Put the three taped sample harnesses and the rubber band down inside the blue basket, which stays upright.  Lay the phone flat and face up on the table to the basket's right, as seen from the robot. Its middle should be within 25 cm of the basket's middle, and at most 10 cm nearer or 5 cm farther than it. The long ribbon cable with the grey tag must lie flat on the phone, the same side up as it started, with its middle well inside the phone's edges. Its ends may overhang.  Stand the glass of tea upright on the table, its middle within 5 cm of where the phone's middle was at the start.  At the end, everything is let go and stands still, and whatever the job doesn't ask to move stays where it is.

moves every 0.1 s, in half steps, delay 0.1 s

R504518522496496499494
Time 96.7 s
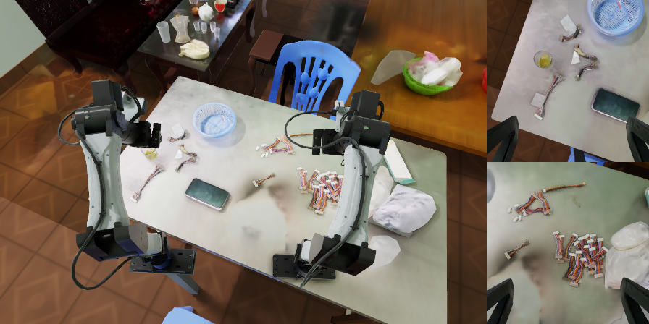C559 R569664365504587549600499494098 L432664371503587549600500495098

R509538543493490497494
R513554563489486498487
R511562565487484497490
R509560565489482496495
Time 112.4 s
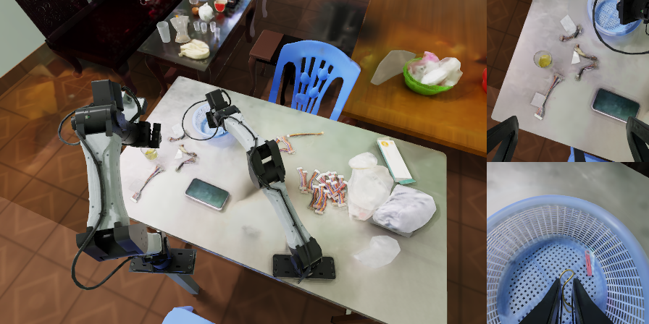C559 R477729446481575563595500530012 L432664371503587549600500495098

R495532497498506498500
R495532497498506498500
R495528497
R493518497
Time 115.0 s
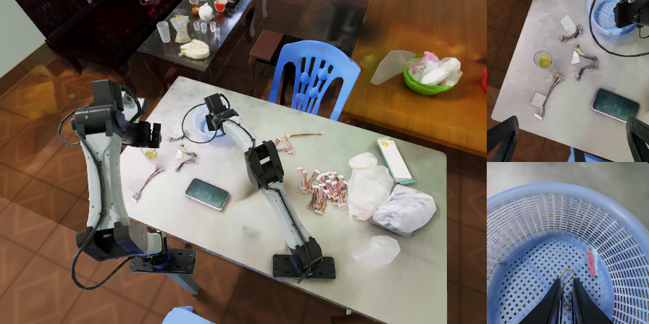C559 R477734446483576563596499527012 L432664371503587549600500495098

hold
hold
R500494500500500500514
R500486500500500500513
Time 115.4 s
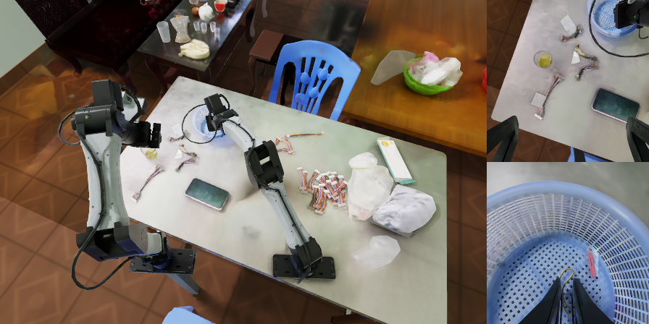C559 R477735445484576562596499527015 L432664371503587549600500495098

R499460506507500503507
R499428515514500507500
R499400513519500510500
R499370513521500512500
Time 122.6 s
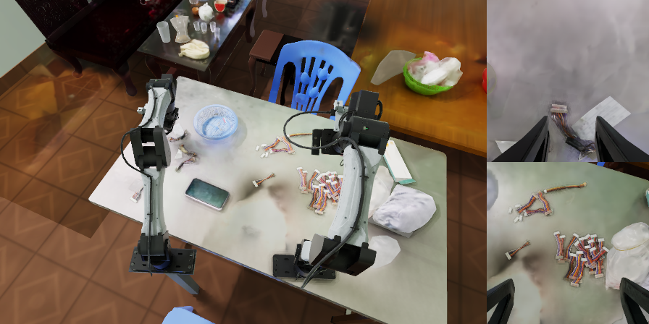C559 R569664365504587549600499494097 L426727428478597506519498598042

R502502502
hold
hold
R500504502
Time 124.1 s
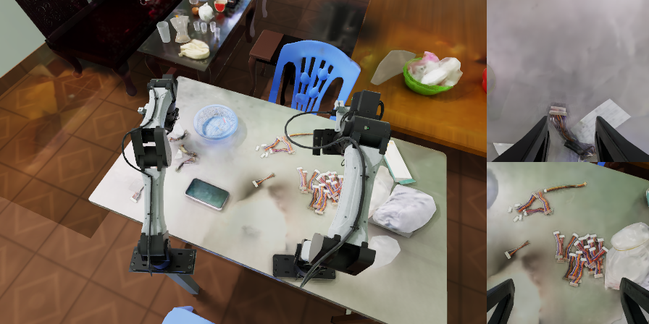C559 R569664365503587549600499495097 L426728428476597506518498598042

L508542470493508497500
L508520478498510498500
L505496495505508497500
L503506495502508498500
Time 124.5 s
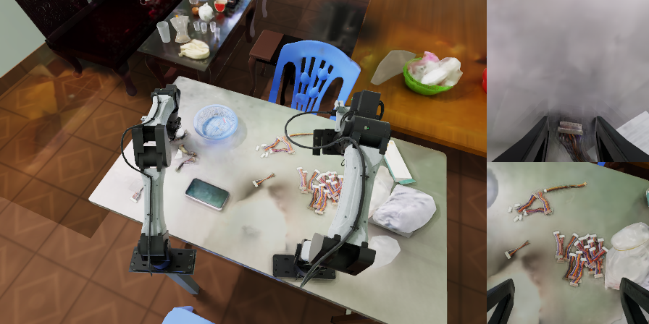C559 R569664365503587549600499495097 L427738425476597502520503598042

L505510493502506498500
L505514493
L504514491497504496495
L504512489495504497495
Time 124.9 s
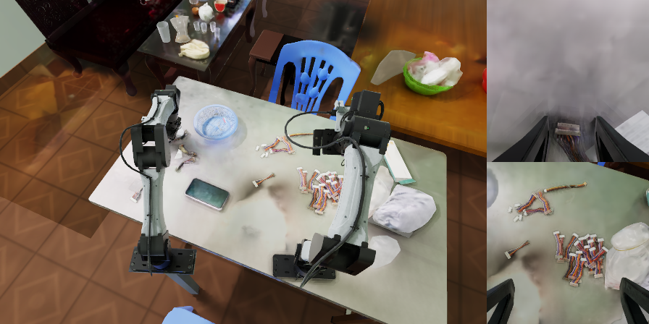C559 R569664365503587549600499495097 L427738425476597504521501598041

L504512489495504497495
L504512489495504497500
L504512489495504497500
L504512489495504497500
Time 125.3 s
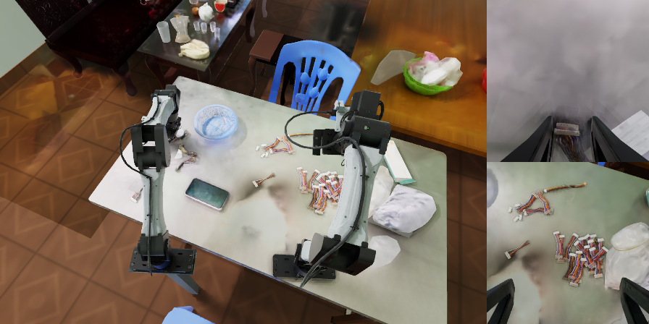C559 R569664365503587549600499495097 L427738425476597505521500598035

L504512489495504497500
L504512489
L504512489495502497495
L504512489495502497495
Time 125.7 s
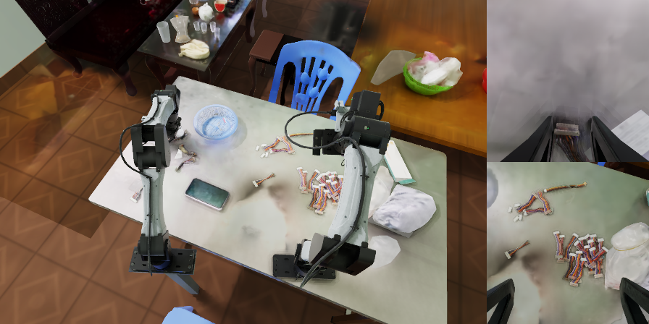C559 R569664365503587549600499495097 L427738426476597505521500598034

L503512487
L503512487
L503512487
L504512489
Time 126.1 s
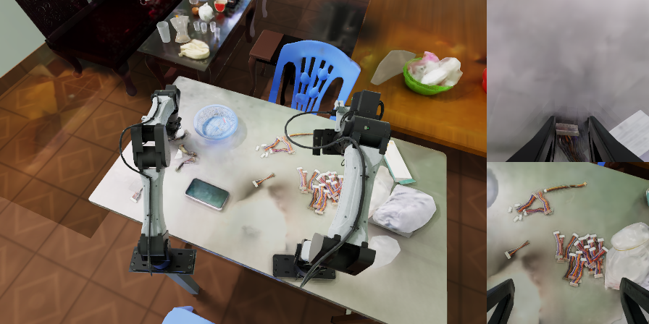C559 R569664365503587549600499495097 L427738426476597506522500598030

L504512489495502497495
L504512489495500497495
L504512489495500497492
L504512489495500497492
L504512489495500497492
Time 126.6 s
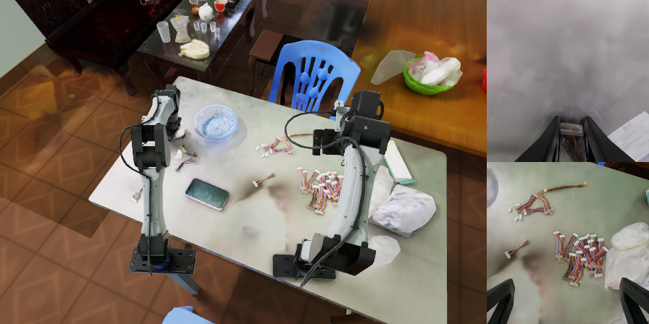C559 R569664365503587549600499495097 L427738426476597506522500597022

L504512489495500497492
L504512489495500497492
L504512489495500497495
L502512491496500499506
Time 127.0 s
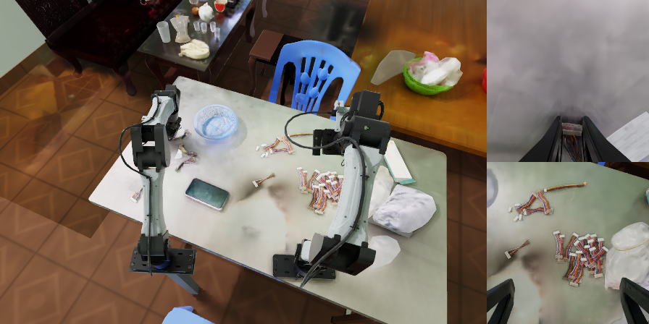C559 R569664365503587549600499495097 L427738426476597506522500597020

L502486491
L502462491
L503418495
L501376514508500498500
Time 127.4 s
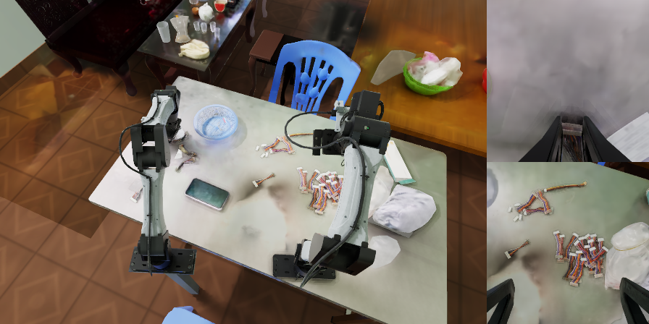C559 R569664365503587549600499495097 L427737422477597499522506597020

L498396531516500501500
L498440529516500501500
L497480515506500501500
L498486511
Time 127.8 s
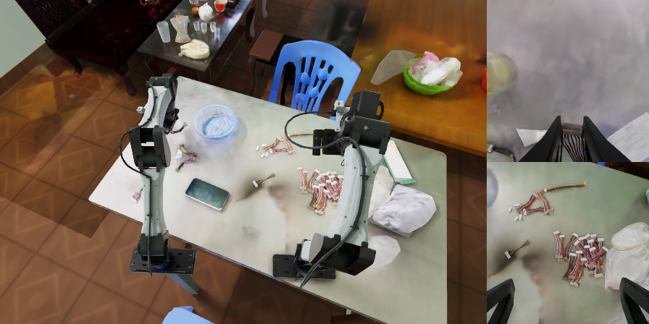C559 R569664365503587549600499495097 L428724423478597502523504597020

L497486515506500501500
L497484513509500502500
L496484511507500503500
L497486505
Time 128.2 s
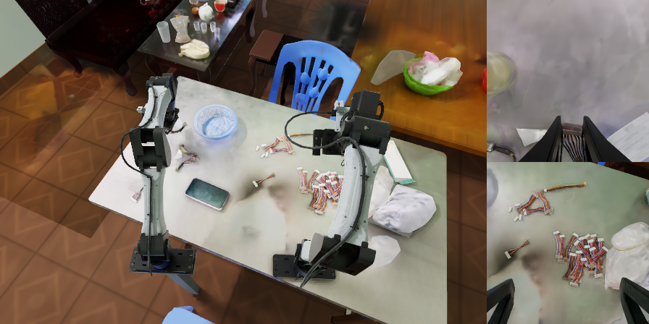C559 R569664365503587549600499495097 L428724424478597502523504597020

L497486505
L496492503
L496492503
L498494500
L498494502
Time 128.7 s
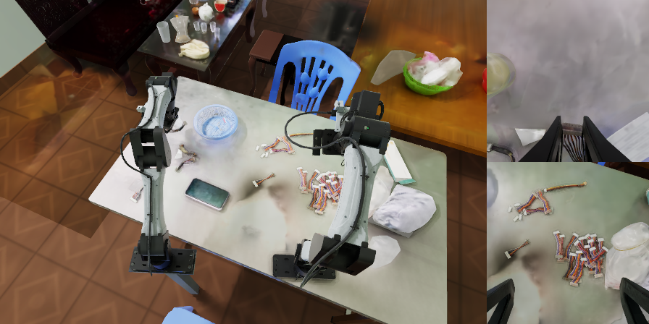C559 R569664365503587549600499495097 L428723424477597503523502597020

L498496500
L500496500
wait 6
L518484507504516499500
L533470513506532499500
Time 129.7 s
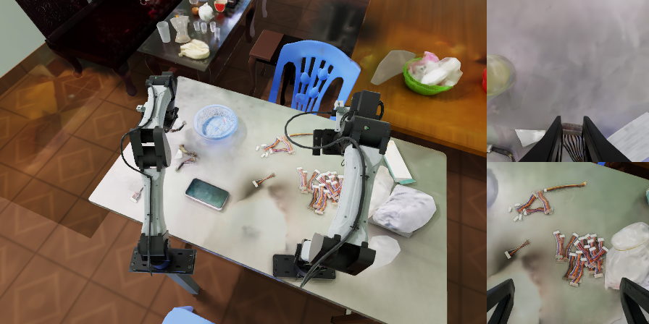C559 R569664365503587549600499495097 L427723424477597503523502597020

L555468519506544501500
L566470521508550500500
L571478526508554500500
L572486520504554499500
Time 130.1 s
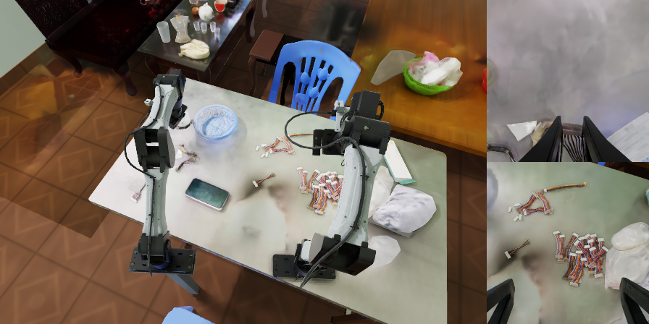C559 R569664365503587549600499495097 L436720429477597512543499590020

L569494518502554500500
L572496520504554499500
L572498522506554499500
L573502518504556499500
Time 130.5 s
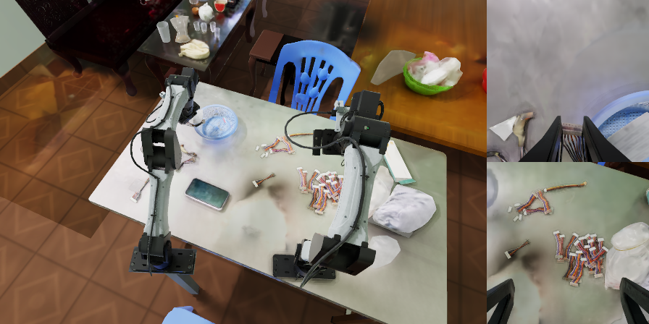C559 R569664365503587549600499495097 L447720434481596522566496575020

L573502516502556500500
L573504516502556500500
L569518518500556500500
L566536521500556502500
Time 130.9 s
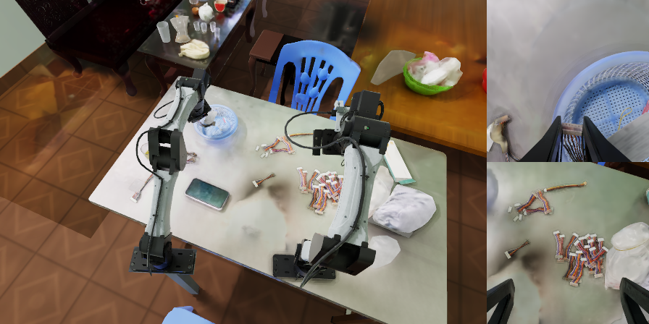C559 R569664365503587549600499495097 L458720437487595529584495554020

L550556516496550501500
L534578507490540502500
L522594496482532502500
L514594491480524502500
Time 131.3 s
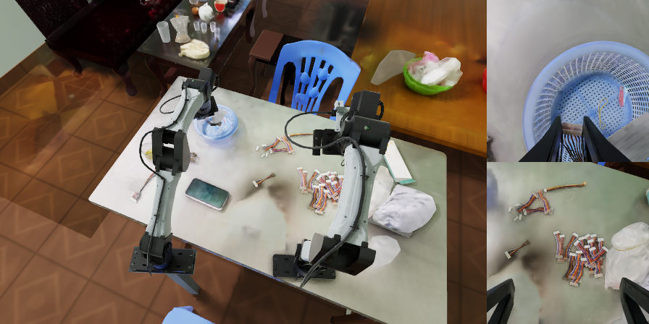C559 R569664365503587549600499495097 L466721441493593536594494533020

L512584489482516500500
L511570492485510499500
L509560494489506498500
L509558494489504498500
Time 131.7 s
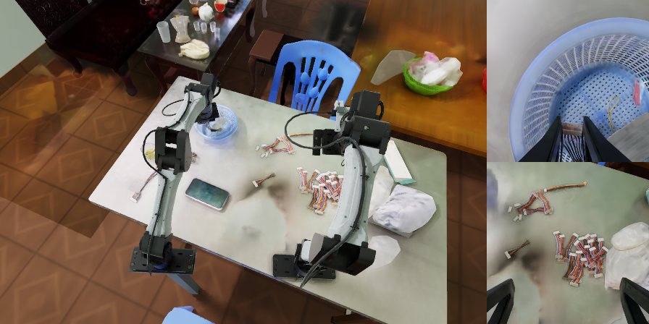C559 R569664365503587549600499495097 L466728440494595531596498527020

L509560492489502498500
L507564493487502499500
L507564493487502499500
L507558493489502498500
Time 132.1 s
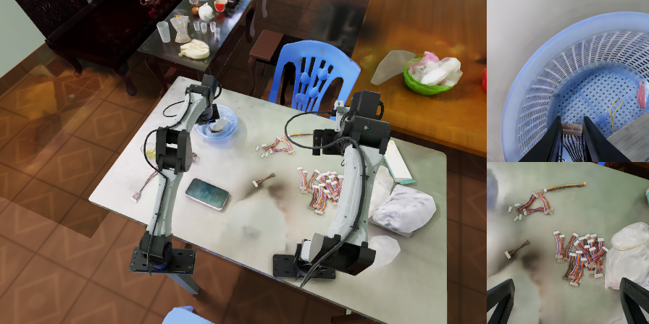C559 R569664365503587549600499495097 L467731440493595530596499526020

L507544494491502498500
L507532494493502495500
L507532496495502495500
L507532496493502497500
L507534494493502497500
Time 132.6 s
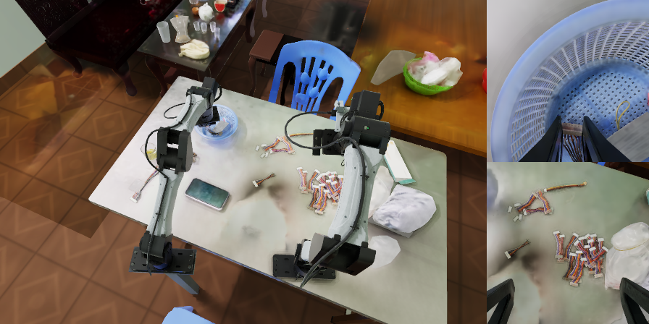C559 R569664365503587549600499495097 L467734440493596529597499526020

L505532493493502497500
L503522493
L501512496
L499510496
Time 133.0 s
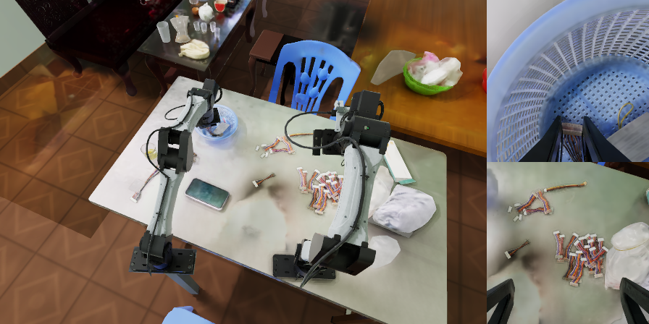C559 R569664365503587549600499495097 L468736440495596527597498525020

L499508496
L497508496
L498506498
hold
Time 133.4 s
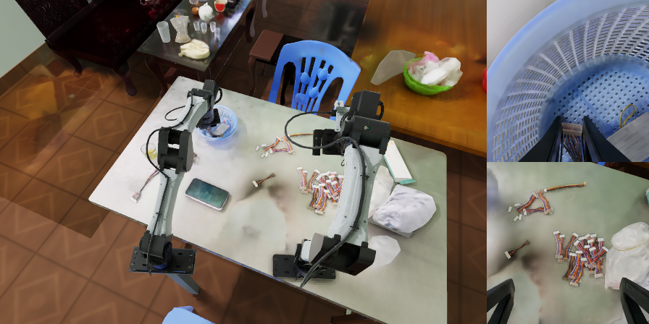C559 R569664365503587549600499495097 L468737439495596526597498525020

hold
hold
L500502500500498500514
L498502500500498500513
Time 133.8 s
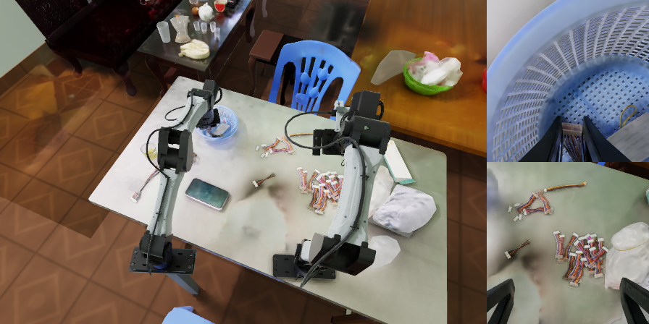C559 R569664365503587549600499495097 L468737440495596526597498525022

L498502498500498500507
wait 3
L498482498502500500500
L498462498504500499500
L497426496510492498500
L495392495514486497500
L480374473512470498500
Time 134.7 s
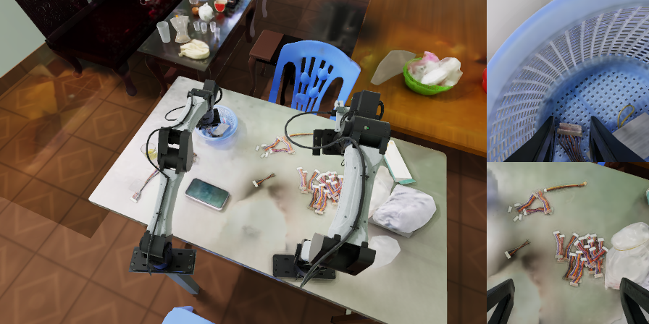C559 R569664365503587549600499495097 L468737439495597525597498526032

L468358462512456498500
L455374450508448498500
L447404443506446499500
L458436456504456501500
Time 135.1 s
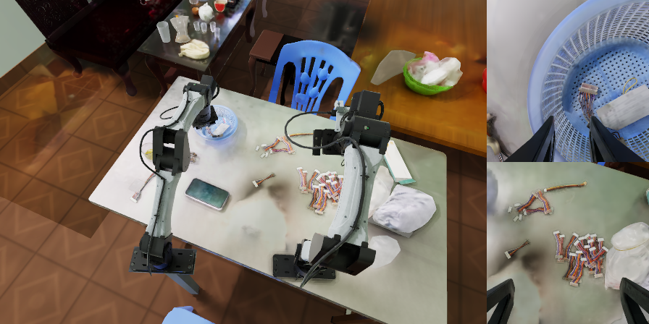C559 R569664365503587549600499495097 L464726431491597521591500541032

L453452451504456501500
L446454446508452500500
L450446455512456500500
L446442458515454501500
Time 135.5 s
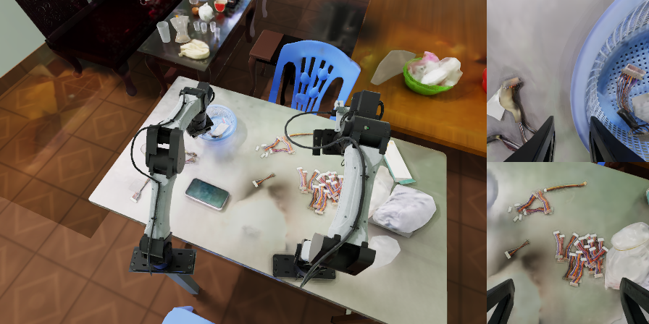C559 R569664365503587549600499495097 L459728420486598512582505557032

L449452460515456501500
L452462457513458501500
L465458477515468501500
L471462488515472503500
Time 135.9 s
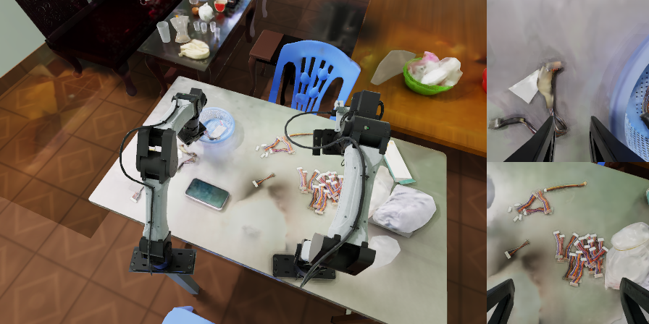C559 R569664365503587549600499495097 L452728411483598508570506571032

L476468495517474503500
L476472493515476501500
L477470497515478501500
L480466500515480501500
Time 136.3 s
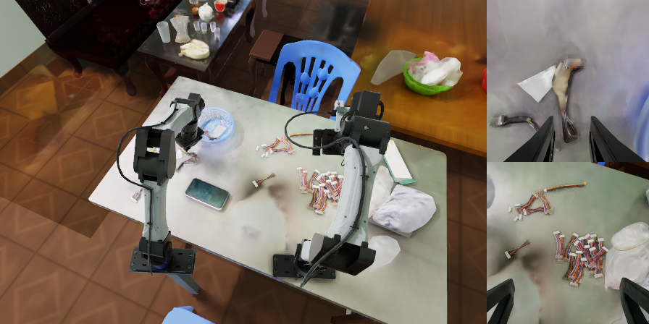C559 R569664365503587549600499495097 L450731408482598507563506577032

L480462502515482503500
L482462502515484503500
L480462504515484503500
L480462504515484501500
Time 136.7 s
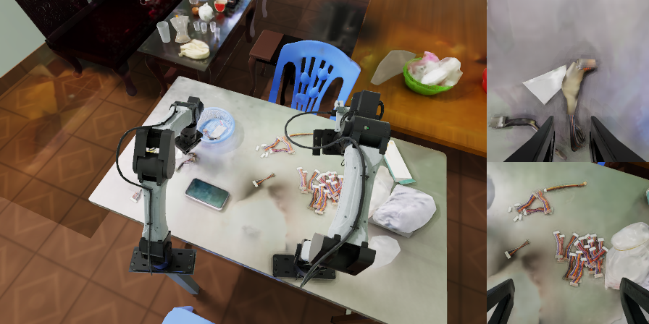C559 R569664365503587549600499495097 L449734406481598505559507580032

L483458508516486501500
L486454511516488501500
L488450513516492501500
L488450513515492501500
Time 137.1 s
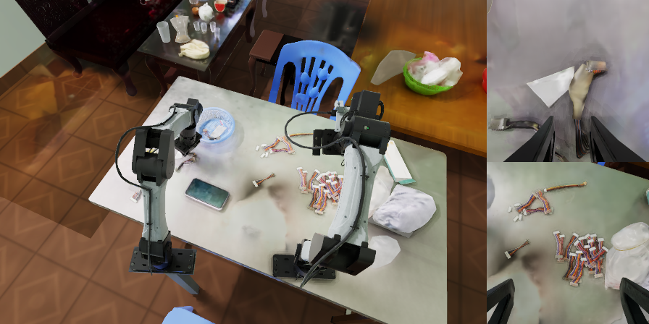C559 R569664365503587549600499495097 L448735405481598505556507582032

L488450513515492501500
L488450513515492501500
L490456512513494501500
L493470507509496502500
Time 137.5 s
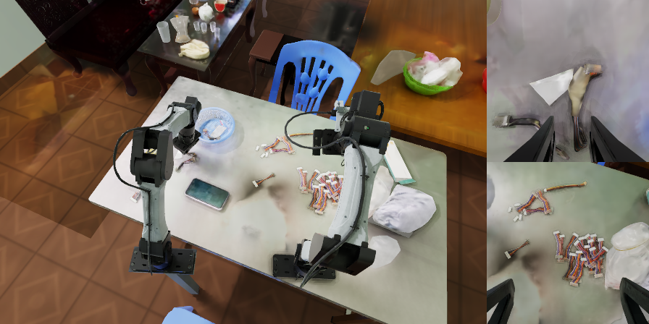C559 R569664365503587549600499495097 L447731406481598508554504584032

L497488505
L499496504
L501498504
L501498504
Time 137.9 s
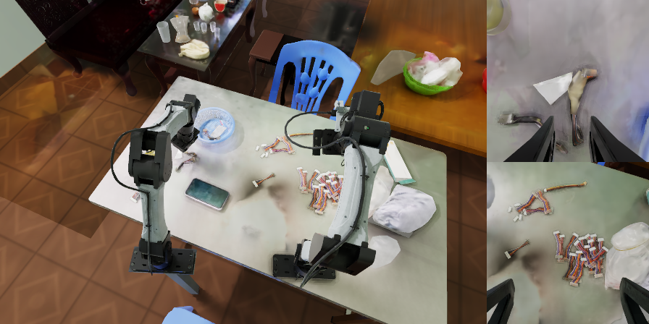C559 R569664365503587549600499495097 L447729407480597511553502585032

L501498504
L501498504
L501498504
hold
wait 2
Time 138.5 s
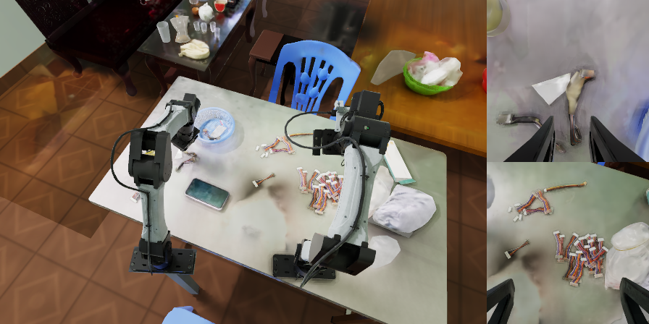C559 R569664365503587549600499495097 L447728407480597511553501585032

hold
L500522502
L499544506
L498558502
L496574489490502502500
L495578476486502503500
L495574475484502501500
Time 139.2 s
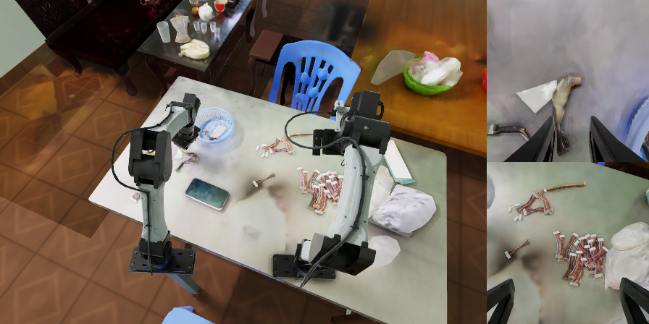C559 R569664365503587549600499495097 L447731411481597517553496585032

L495560475486502503500
L496550478488502502500
L497546478486502503500
L497544478486502503500
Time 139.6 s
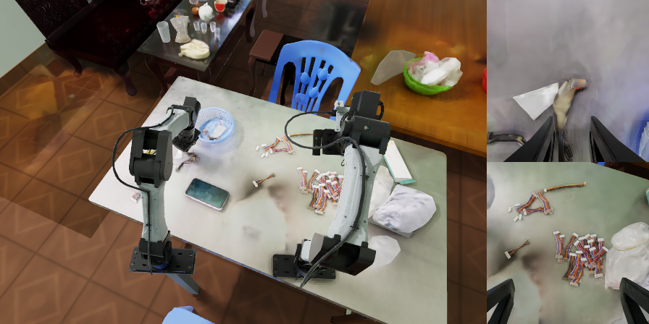C559 R569664365503587549600499495097 L447734410481597516553496585032

L498542480486502503500
L498536480488502502495
L500522488494502501495
L501508494498502500492
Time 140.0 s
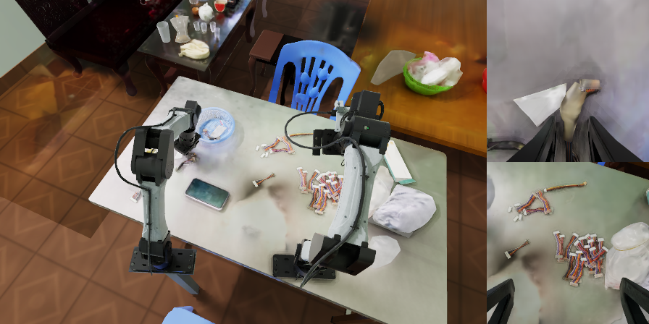C559 R569664365503587549600499495097 L447738408480597512553501585029

L501504496498502500494
L501504494
L501504494
L499504494
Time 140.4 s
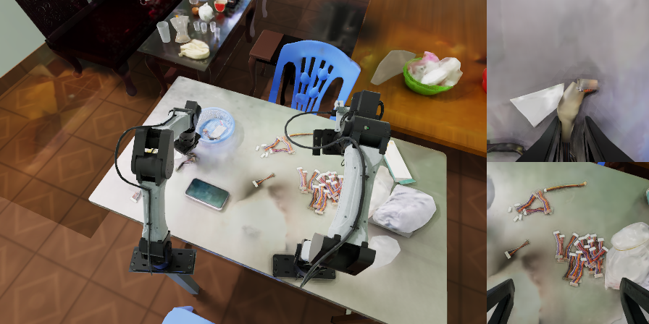C559 R569664365503587549600499495097 L447738409480597512553500585022

L499504494
L501504494498500500495
L501504494498500500495
L499504494498500498492
L499504494498500498492
L499504494498500498494
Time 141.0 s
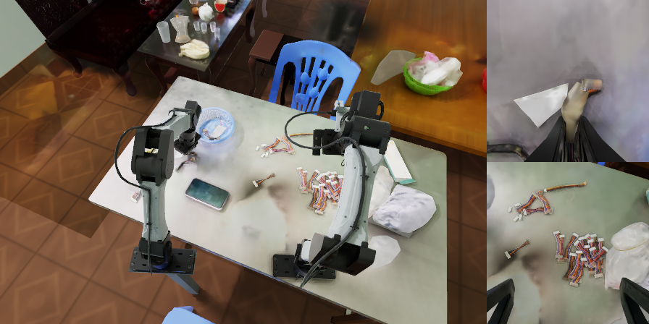C559 R569664365503587549600499495097 L447738409480597513554500584013

L501504494498500498495
L501504494498500498495
L501504494498500498495
L501504494498500498495
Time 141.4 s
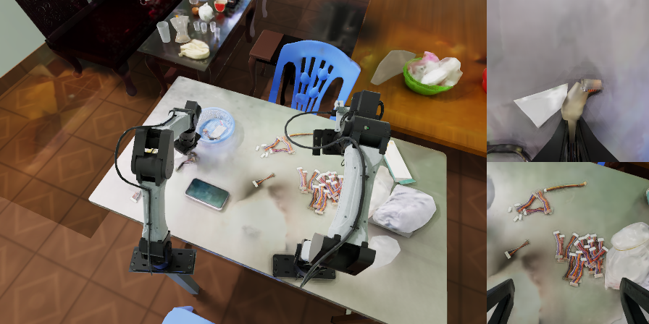C559 R569664365503587549600499495097 L447738409480597513554500584009

L501504496498500498495
L501484494498498498506
L501464494
L500428498
L504392511
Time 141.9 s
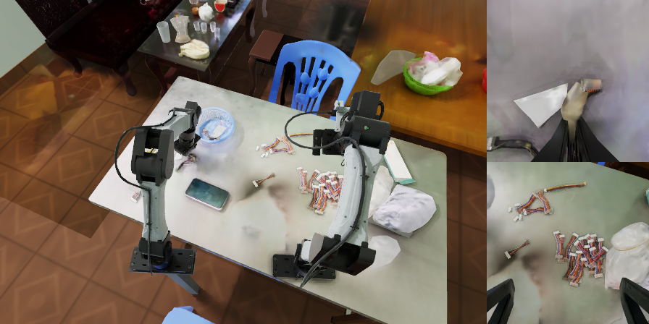C559 R569664365503587549600499495097 L446738405478597507554506584009

L507398535517500494500
L509416543524500495500
L507436533519500494500
L506442529519498494500
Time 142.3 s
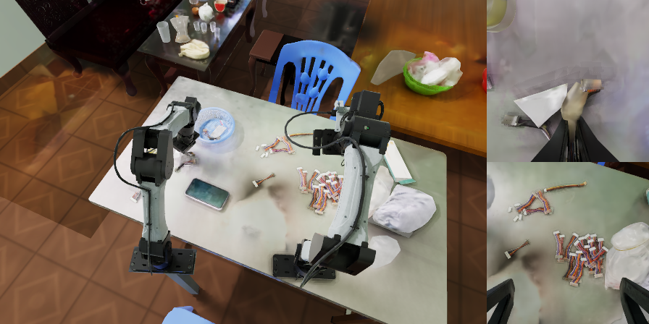C559 R569664365503587549600499495097 L446732404478597503554509584009

L507442533519498494500
L506444531519498494500
L506450527517498494500
L503466516511498496500
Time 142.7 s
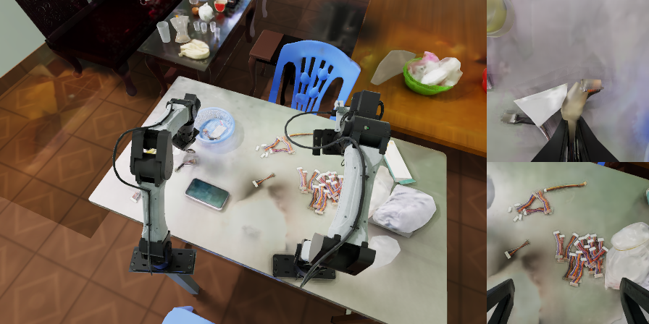C559 R569664365503587549600499495097 L446728407479597508554505584009

L502486508
hold
L500504498
L500504500
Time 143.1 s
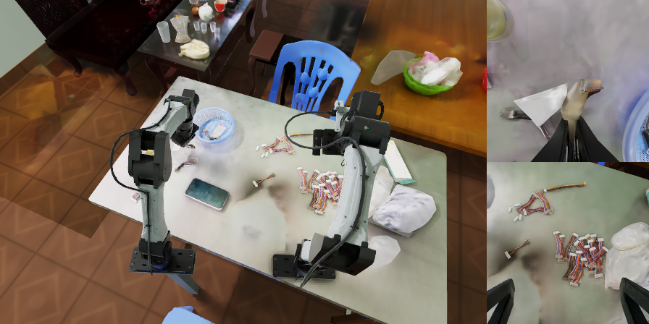C559 R569664365503587549600499495097 L447724408480597512554501584009

L500504498
L500504500
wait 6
L500504498
L500504498
L500504498
L500504498
L500504498
L517486513500514502500
L534470528502526502500
L555470548504536501500
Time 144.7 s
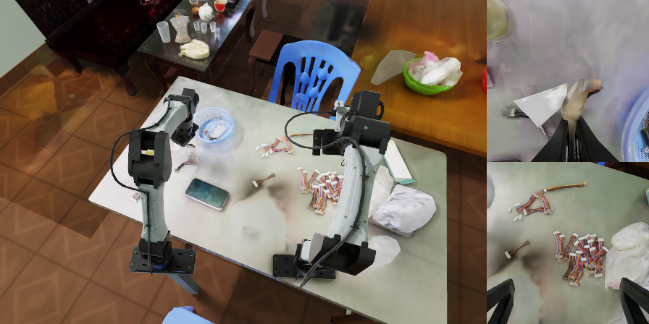C559 R569664365503587549600499495097 L447722409481597512554500584009

L570486553500544502500
L570506543496542503500
L570512543496542503500
L571508547498544502500
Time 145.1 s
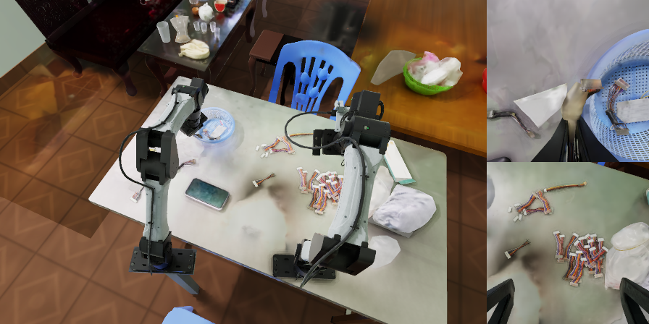C559 R569664365503587549600499495097 L456718418483597519567498574009

L567506545500542502500
L571508545502544502500
L573510546504544501500
L565512540504540501500
